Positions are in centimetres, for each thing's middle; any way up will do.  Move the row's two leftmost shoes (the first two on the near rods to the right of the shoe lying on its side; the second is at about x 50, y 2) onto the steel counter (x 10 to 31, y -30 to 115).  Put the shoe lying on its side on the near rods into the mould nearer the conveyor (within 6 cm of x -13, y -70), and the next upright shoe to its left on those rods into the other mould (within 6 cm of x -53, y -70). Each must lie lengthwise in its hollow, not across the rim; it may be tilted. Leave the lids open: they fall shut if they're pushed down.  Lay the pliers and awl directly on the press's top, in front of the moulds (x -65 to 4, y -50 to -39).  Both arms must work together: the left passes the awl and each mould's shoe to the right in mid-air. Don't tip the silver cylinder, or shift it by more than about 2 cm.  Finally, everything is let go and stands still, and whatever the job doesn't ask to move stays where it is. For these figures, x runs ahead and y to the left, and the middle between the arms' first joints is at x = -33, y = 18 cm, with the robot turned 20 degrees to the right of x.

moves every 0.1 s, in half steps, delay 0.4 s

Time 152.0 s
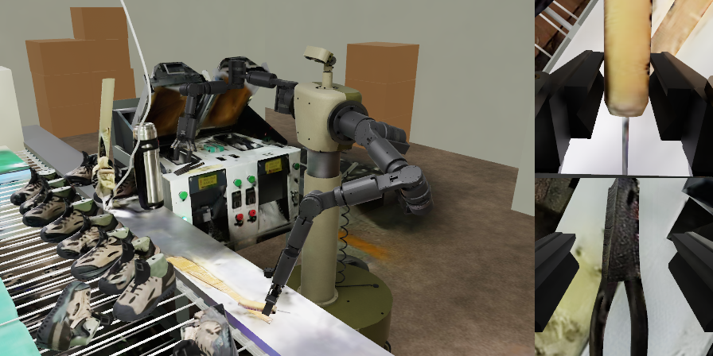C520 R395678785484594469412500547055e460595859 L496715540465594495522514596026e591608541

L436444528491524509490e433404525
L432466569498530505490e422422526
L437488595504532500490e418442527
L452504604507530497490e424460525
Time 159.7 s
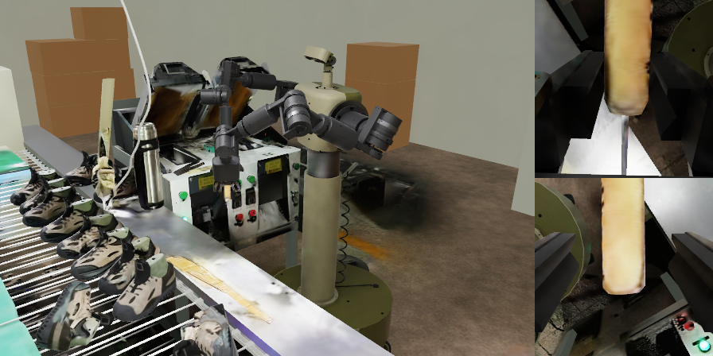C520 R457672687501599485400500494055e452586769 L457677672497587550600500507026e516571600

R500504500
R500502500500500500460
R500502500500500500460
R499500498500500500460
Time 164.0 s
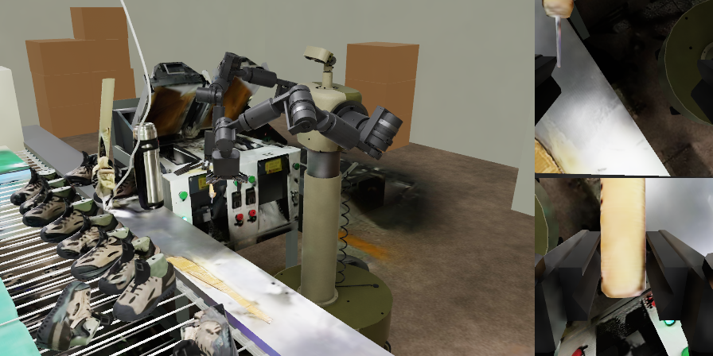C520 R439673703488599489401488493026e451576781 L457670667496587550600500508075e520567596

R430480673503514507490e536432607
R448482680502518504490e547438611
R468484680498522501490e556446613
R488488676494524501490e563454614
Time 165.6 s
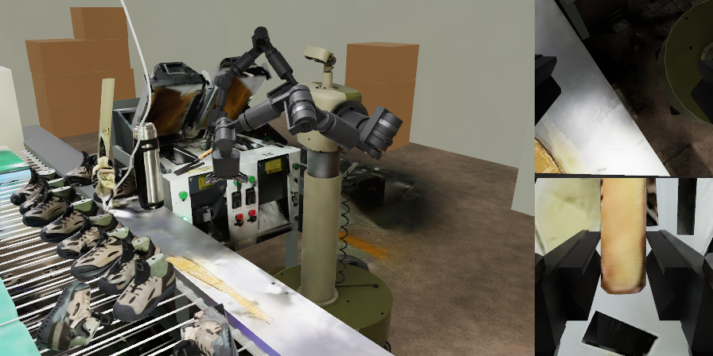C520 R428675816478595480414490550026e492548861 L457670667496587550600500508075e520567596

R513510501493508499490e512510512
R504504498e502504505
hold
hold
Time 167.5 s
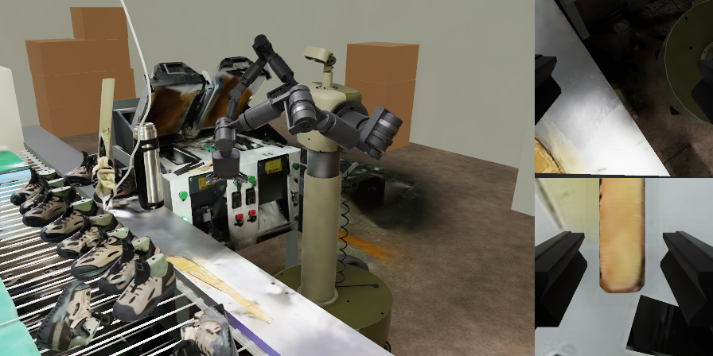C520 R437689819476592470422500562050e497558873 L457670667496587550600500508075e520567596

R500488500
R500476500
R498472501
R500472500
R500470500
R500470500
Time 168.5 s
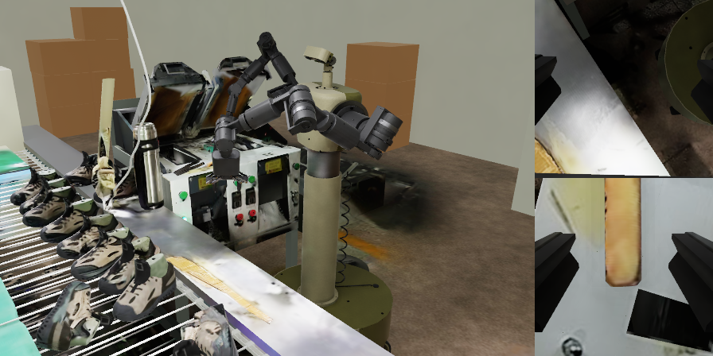C520 R437681819476592470422500562055e502555873 L457670667496587550600500508075e520567596

hold
hold
L494500485500496500500e502504490
L479504443501488502500e512514458
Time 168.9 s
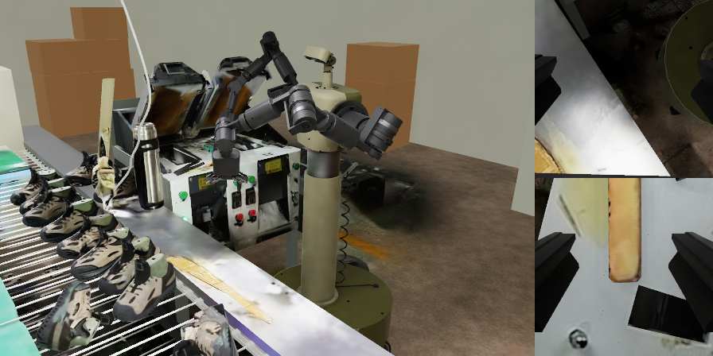C520 R437679819476592470422500562055e505555873 L457670667496587550600500508075e520567596

L464510389504480505500e528526420
L460520340505472507500e546540390
L472534307504464505500e564552378
L490548290503460503500e579560378
L512560289502460504500e589562391
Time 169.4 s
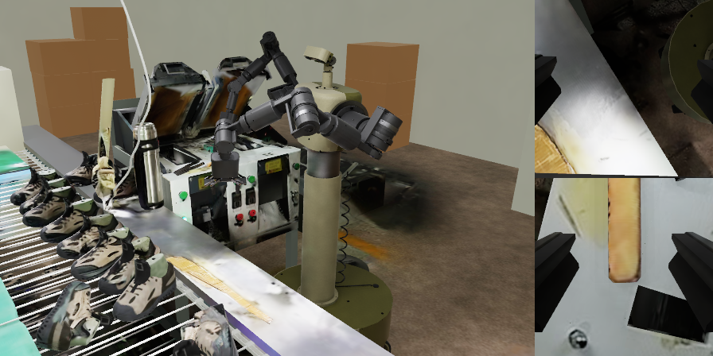C520 R437679819476592470422500562055e505555873 L455670658493586550599501513075e522569589

L528564311499464503500e589556410
L536554353499472498500e573546437
L528534411499484498500e546530465
L511514467500494500500e519512487
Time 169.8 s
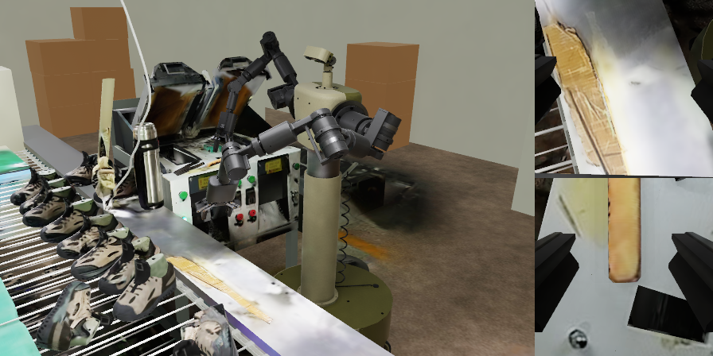C520 R437679819476592470422500562055e505555873 L450678618476584548592504538075e535579566

L501502493
hold
hold
hold
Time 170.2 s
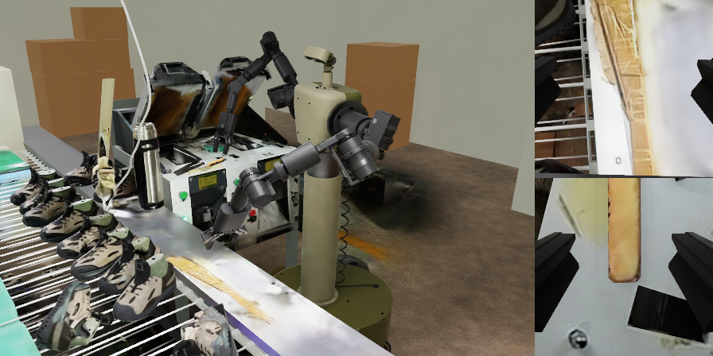C520 R437679819476592470422500562055e505555873 L456688591469585543585504553075e548588554

L485506452497488503500e512508493
L461522323487458515500e543528472
L472538160476426524500e585552454
L497526261483450516500e559536470
L556530215477442512500e573540472
L545516285483456510500e553530481
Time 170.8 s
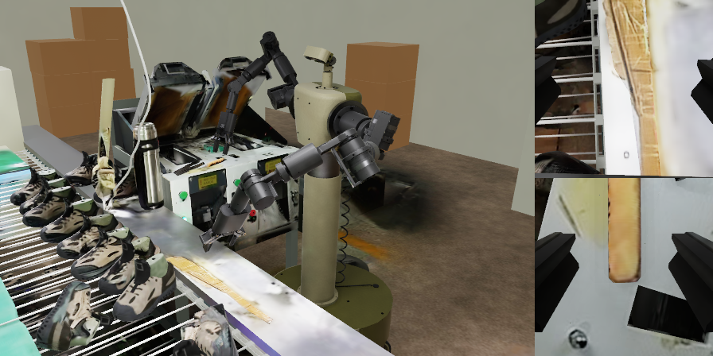C520 R437679819476592470422500562055e505555873 L453688582463585538580508560075e551589552

L621524224475444507500e574534480
L585508305481460506500e552522488
L635514290477458502500e560526491
L628502310477462502500e554522494
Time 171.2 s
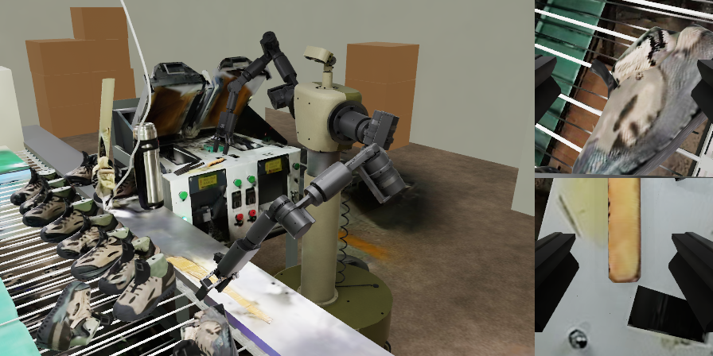C520 R437679819476592470422500562055e505555873 L455694522443582503545528584075e565598546

L584506397488478499500e531514497
L514500487
hold
hold
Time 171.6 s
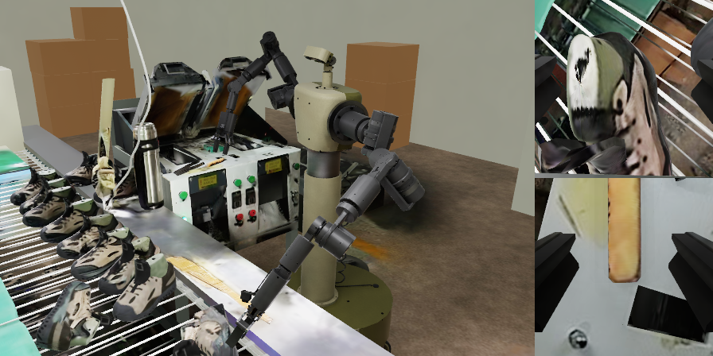C520 R437679819476592470422500562055e505555873 L478696476444578471516544588075e577603543

hold
L495512502506494499500
L489522505511490500500
L488526507513490499500
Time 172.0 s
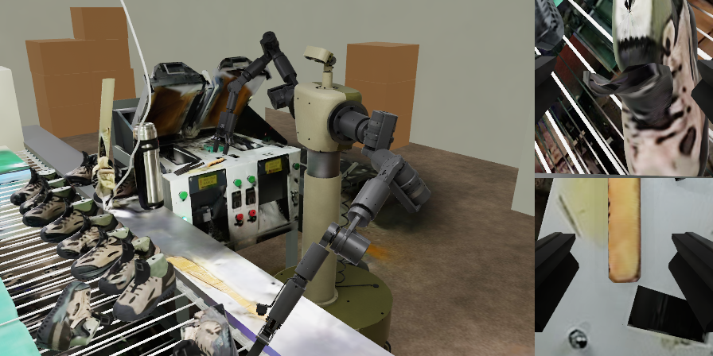C520 R437679819476592470422500562055e505555873 L484696468446577466511547588075e580604543

L490526507513490499500
L486524502506494499500
L485524496
L487526495
L487526495
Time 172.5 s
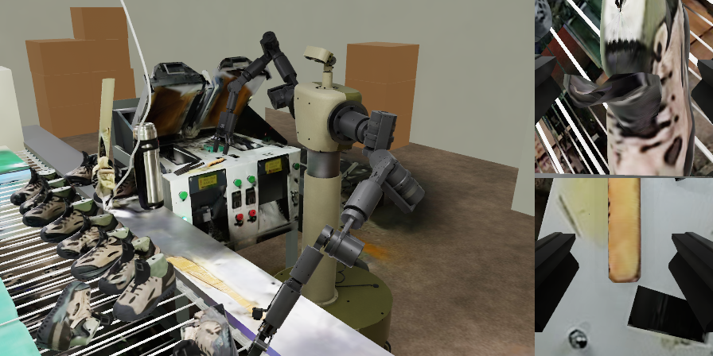C520 R437679819476592470422500562055e505555873 L482701469448579468505540591075e574606543

L486526493502498499500
L484526494
L483526497
L491518500
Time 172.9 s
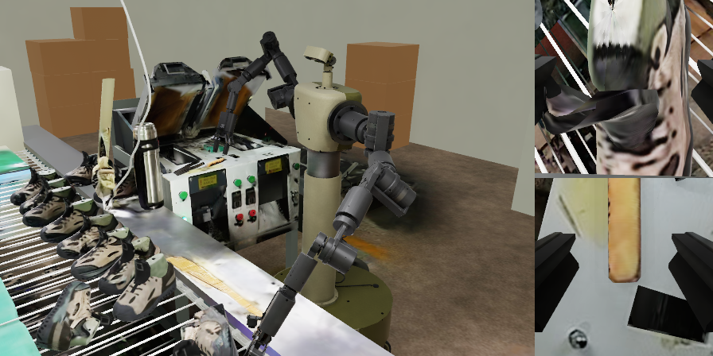C520 R437679819476592470422500562055e505555873 L480706468449580468504539592075e568611545

L496508502502500499474
L500502500502500499474
L499502503500500500480
hold
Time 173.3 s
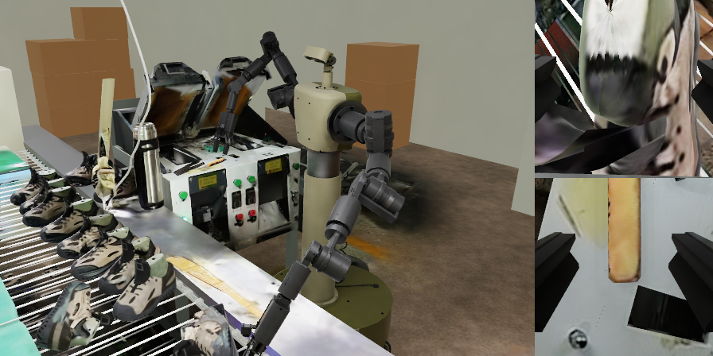C520 R437679819476592470422500562055e505555873 L476710467449580469503538593075e561618548

hold
hold
hold
L502504514
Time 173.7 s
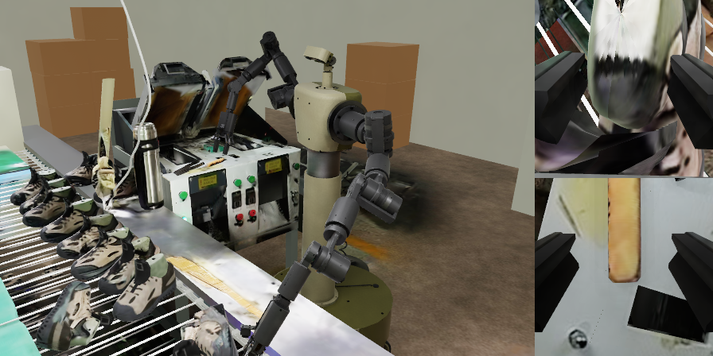C520 R437679819476592470422500562055e505555873 L476709466449580468501538593049e560619549

L503504527
L503502531
L503504531
L504504529
L504502529
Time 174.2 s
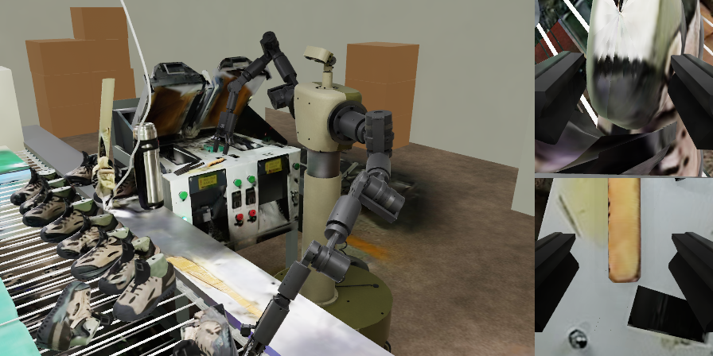C520 R437679819476592470422500562055e505555873 L476709467449580467501539592050e562617548

L503498516500502500460
L501494502500502500460
L502484499502500499460
L501476502504500498460
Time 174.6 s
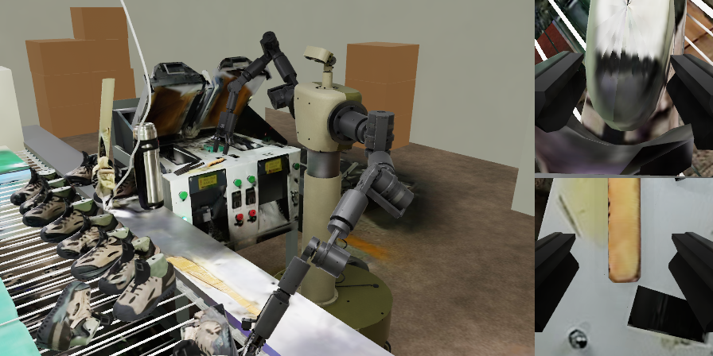C520 R437679819476592470422500562055e505555873 L477710473449580468502538592050e567611545

L498470501503500501460
L497468497
L498466496501500502490
L499468498
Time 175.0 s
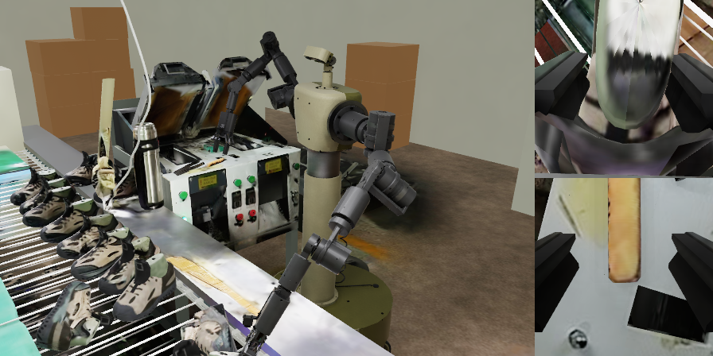C520 R437679819476592470422500562055e505555873 L478709476450581470503536593046e569608545

L497472497502500499490
L497472497
L497468497503500501490
L497466497
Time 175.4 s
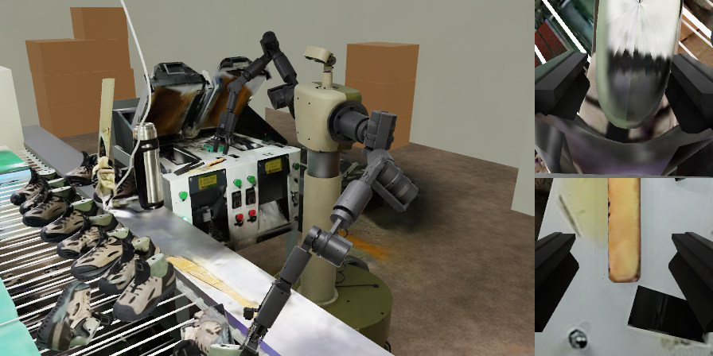C520 R437679819476592470422500562055e505555873 L478704476450582471503535594046e570605544

L498468495503500501490
L498468495
L498468495503500501490
L497470497504500500490
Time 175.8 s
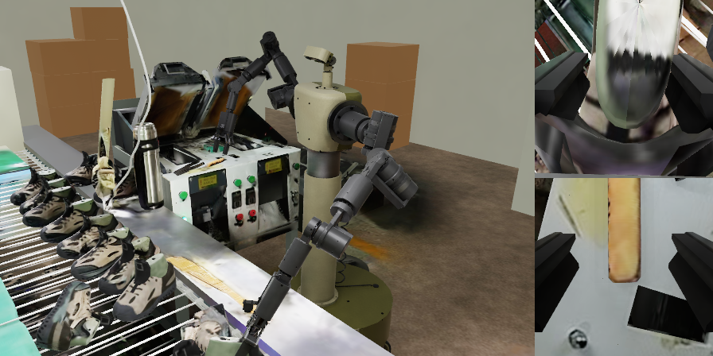C520 R437679819476592470422500562055e505555873 L478698476451583473503533594046e570602544

L497484499
L496494500
hold
hold
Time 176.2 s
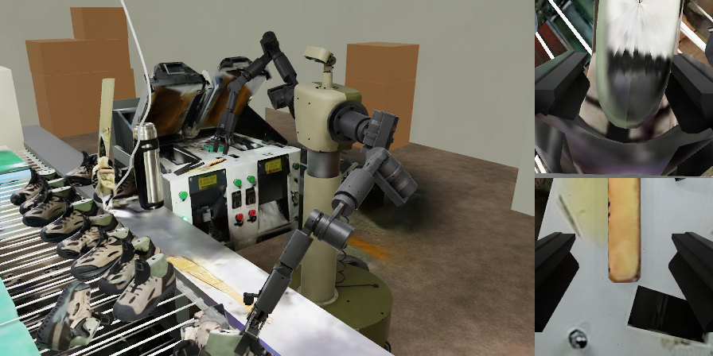C520 R437679819476592470422500562055e505555873 L478693475451583475503530595046e570600544

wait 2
L489490514503502503490e498492501
L466464552516502506490e488470503
L445430594530502509490e478444510
L437400615538502512490e476426515
L447384613541500513490e483420516
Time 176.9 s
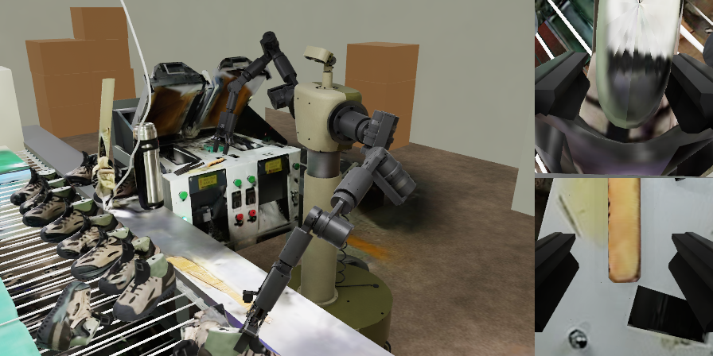C520 R437679819476592470422500562055e505555873 L478691476451584476503529596046e569598545

L466388591533500511490e492430517
L481422556521500508490e500452511
L492466521508500503490e500480504
L499494503
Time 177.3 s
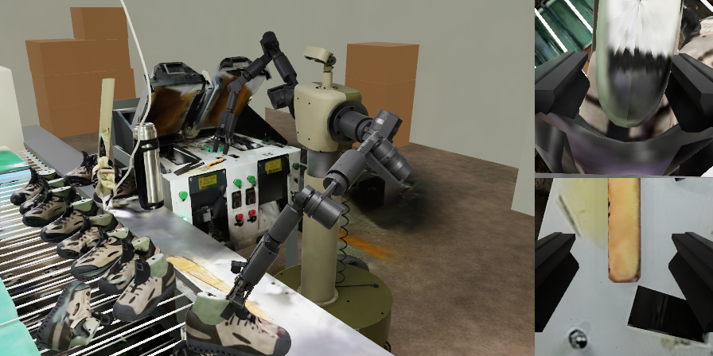C520 R437679819476592470422500562055e505555873 L468676496446584496503507600046e565588546

L500500500
hold
hold
L494496507e500498500
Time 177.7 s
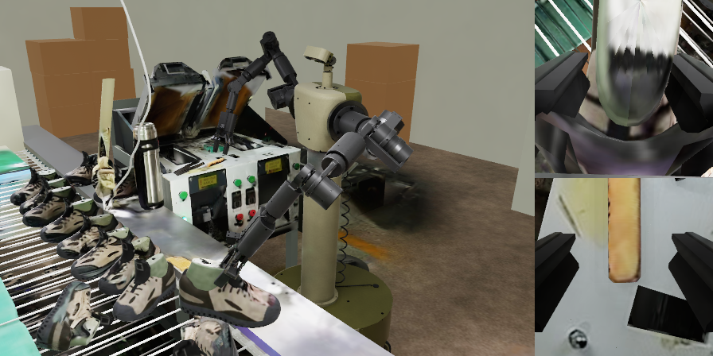C520 R437679819476592470422500562055e505555873 L465664505442581506503495600046e564579548

L482488523498508501490e493496503
L465480544493518499490e480492509
L448474566490526498490e468490516
L437470591488536497490e457490521
L429470617486542498490e449490527
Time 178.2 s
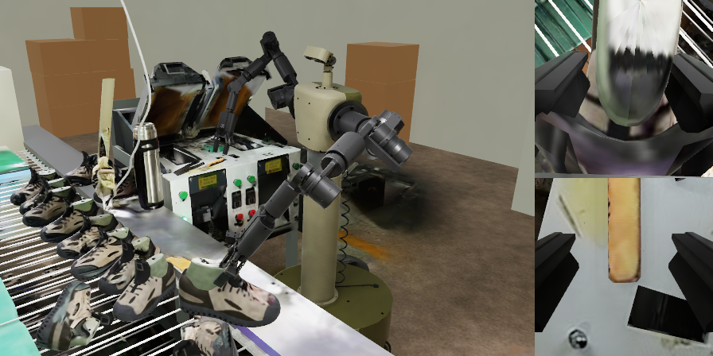C520 R437679819476592470422500562055e505555873 L464663506442581506504495600046e564579549

L425474642486548498490e444492531
L428478663485554496490e434496538
L434486682485558496490e428502545
L444494700487560495490e427510548
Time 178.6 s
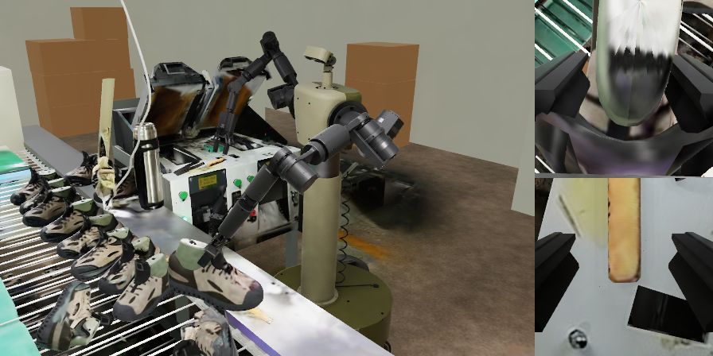C520 R437679819476592470422500562055e505555873 L452658522446583512526502597046e556578552

L458502713489562496490e425518553
L474508719494564496490e427522556
L491510723497564497490e427530563
L508514722498562496490e433536562
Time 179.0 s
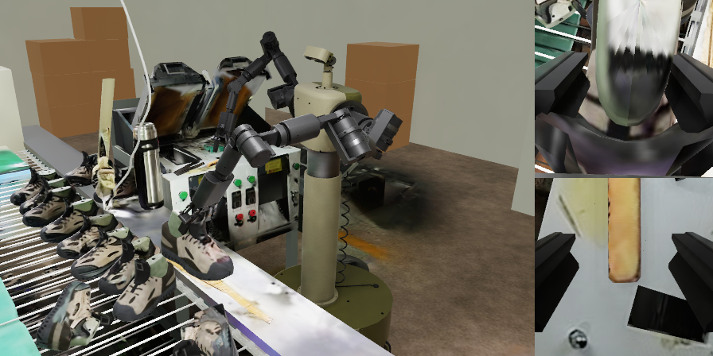C520 R437679819476592470422500562055e505555873 L438653558455586524562511578046e543577561

L524516717503560497490e437542565
L538514706505556498490e445546564
L550510692508552499490e452548560
L556508676512550497490e458548562
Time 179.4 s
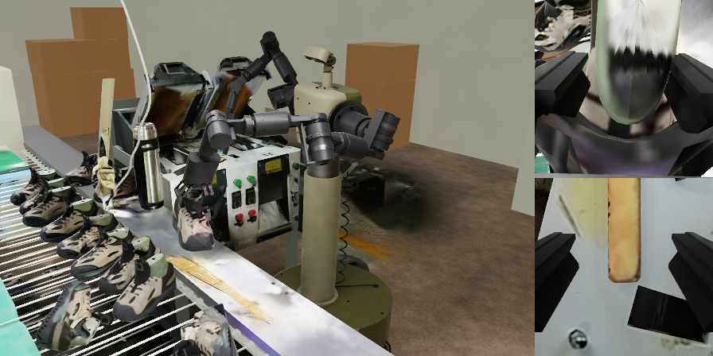C520 R437679819476592470422500562055e505555873 L433654604472588538591512540045e528582573

L561506657514544496490e464548562
L563502638514538496490e471546554
L560500616514534496490e477542547
L553498595512528497490e484536542
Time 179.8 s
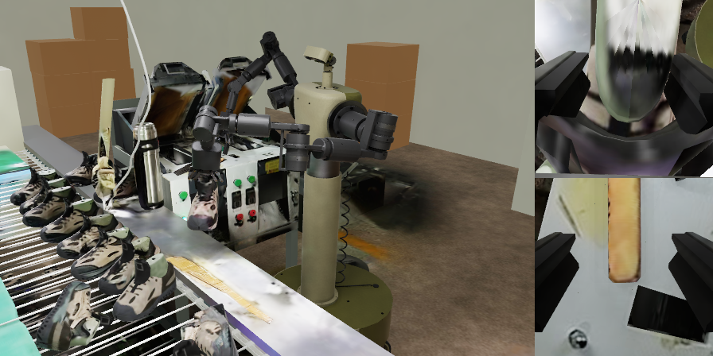C520 R437679819476592470422500562055e505555873 L442656646491586550600510501045e517592586

L546498574510520498490e490532531
L534498553508514499490e494524520
L519500529505508498490e496512515
L507500510e499504507
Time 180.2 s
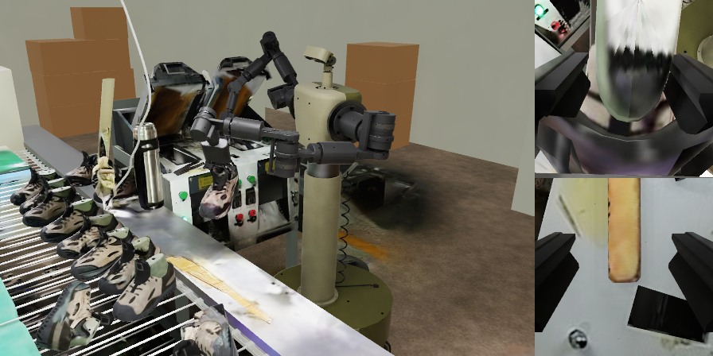C520 R437679819476592470422500562055e505555873 L454656674508581558596509475045e511600597

hold
hold
hold
hold
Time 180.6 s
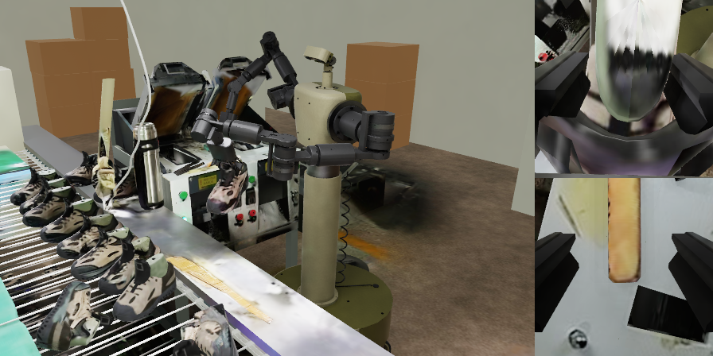C520 R437679819476592470422500562055e505555873 L460656683514578561594509467045e509604602

R494496496e496498495
R476480485502502504500e490488487
R455456467501502508500e482474473
R441436445503502512500e475462459
R432424416501504513500e467456445
R432416386498498516500e459452433
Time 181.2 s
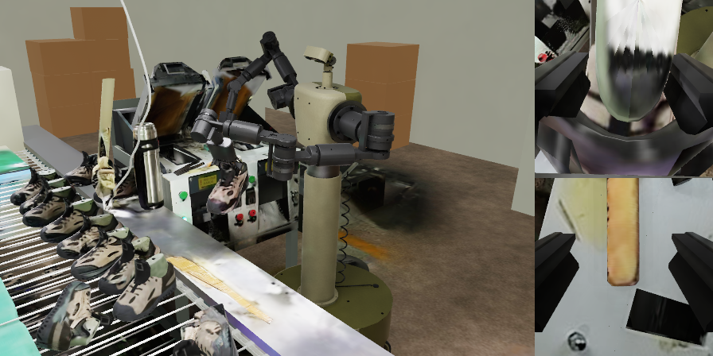C520 R436677818476592470422499563055e504554872 L460656683514578561594509467045e509605602

R444414354496496515500e456450419
R466418323491494510500e453452407
R494428297490490507500e450458397
R527442278487488501500e452466390
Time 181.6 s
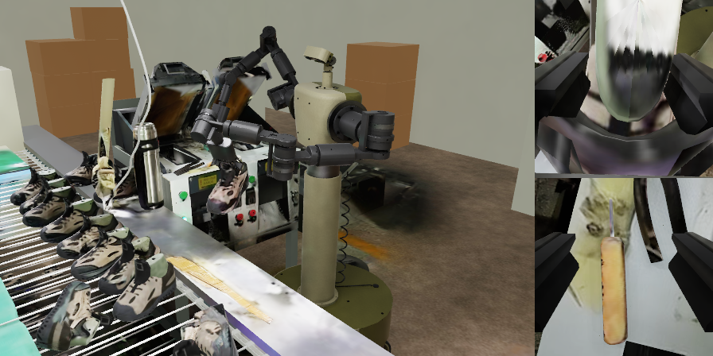C520 R423663804467590471424493564055e498547863 L460656683514578561594509467045e509605602

R561458272486486498500e454474385
R593472275483484492500e459484387
R619486290485482487500e464492389
R635496316486484482500e470500397
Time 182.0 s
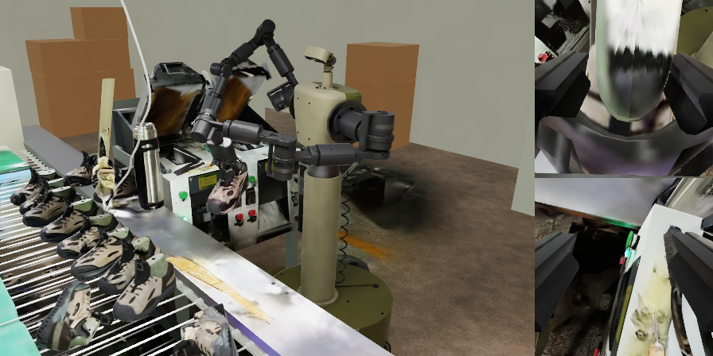C520 R418646764463585463422493562055e489538843 L460656683514578561594509467045e509605602

R638502347487486481500e476504410
R623502382492488482500e482508425
R596502416494490485500e488508444
R560502454496494491500e494504467
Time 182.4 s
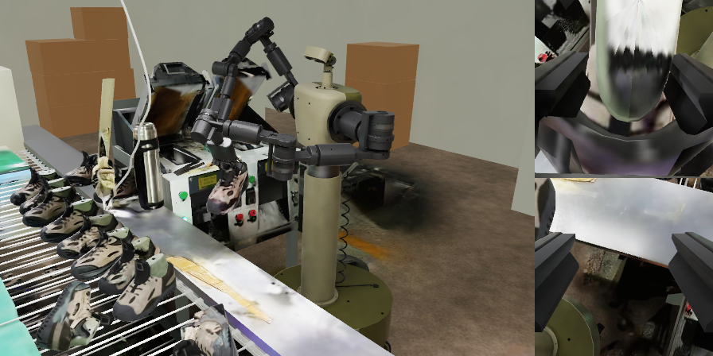C520 R439641718474582450416506554055e480534820 L460656683514578561594509467045e509605602

R523502483e499502487
R504502498
hold
hold
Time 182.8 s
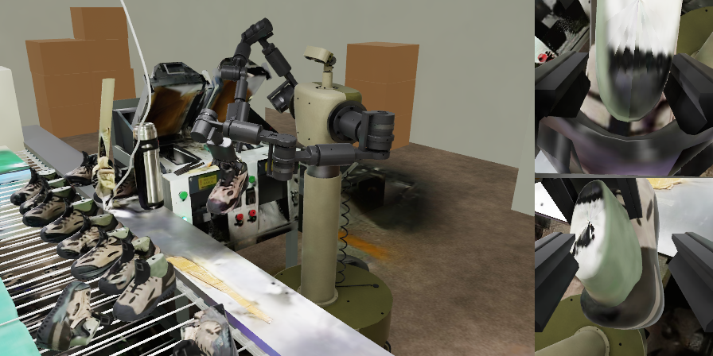C520 R462641696487581443414519547055e477535806 L460656683514578561594509467045e509605602

hold
R502508490500504500523
R503516483500506500523
R505518482501504502517
R504516485
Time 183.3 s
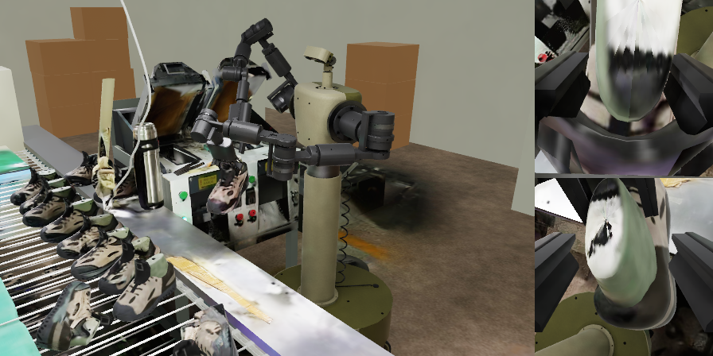C520 R463641695488581443414520546055e477535804 L460656683514578561594509467045e509605602

R502514486500504500500
R503512488
R502508490
R499510492
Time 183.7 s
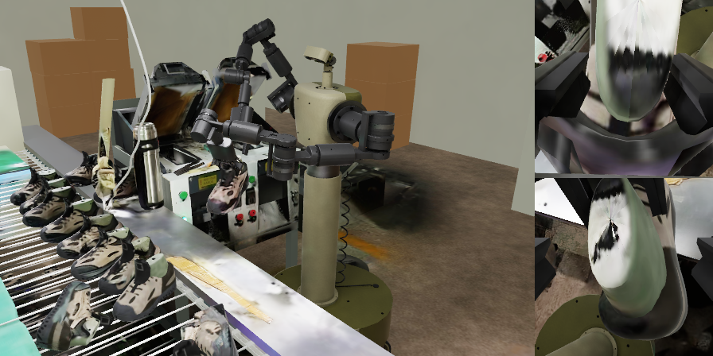C520 R464644692487581443415520549077e479535799 L460656683514578561594509467045e509605602

R499510492
R499510494
R499510494500502500500
R499508494
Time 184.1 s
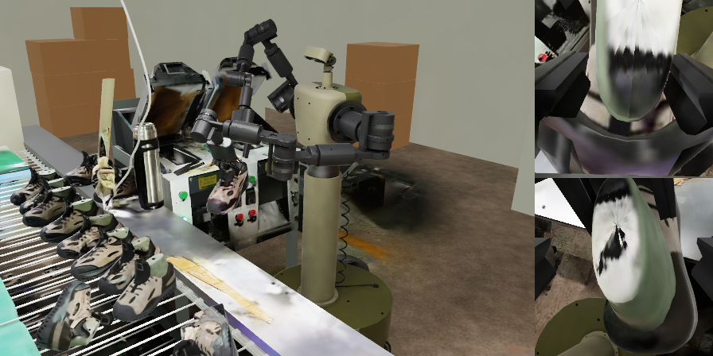C520 R465646690485581444416520550077e481534795 L460656683514578561594509467045e509605602

R500508496
R498508496
R498506496
R500506496
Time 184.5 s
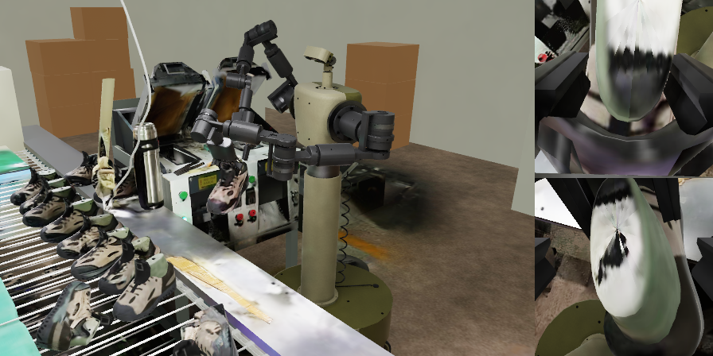C520 R464648688485581444417520551077e481535792 L460656683514578561594509467045e509605602

R498506496
R498504496
R499504498
R501504497
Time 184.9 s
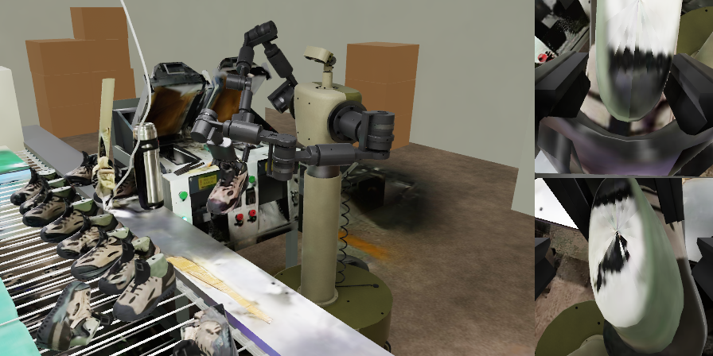C520 R464650687485581444417520551077e481535791 L460656683514578561594509467045e509605602

R498504496
R498504496
R499504498
R501504497
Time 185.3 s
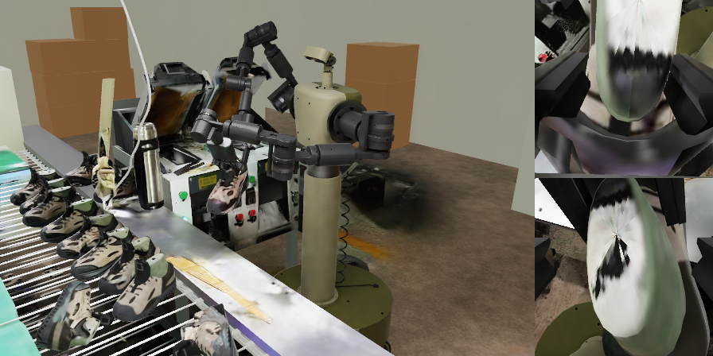C520 R464650686485581444417520551077e481535790 L460656683514578561594509467045e509605602

R499504498
R499504498
R498504496
R499502498
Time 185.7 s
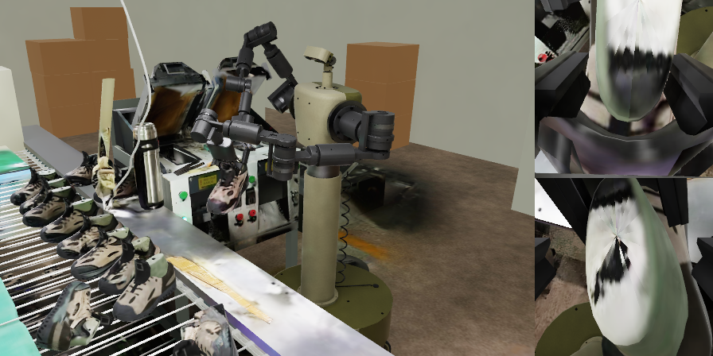C520 R464651686485581444417520551077e480536789 L460656683514578561594509467045e509605602

R500502500500502500460
R500500500500502500460e492504501
R501500497500500500460e487506506
R503498497500498500460 L497496503
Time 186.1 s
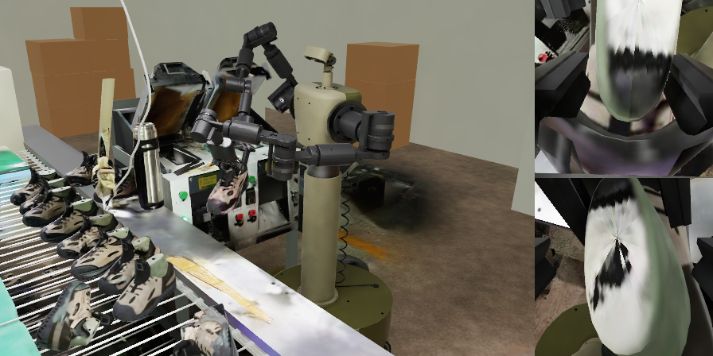C520 R464652685485581444417520551077e480536788 L460656683514578561594509467045e509605602

R501498497499502498460 L497496503
R503498497499502498460 L497496503
R503500497 L497496503
L497496503
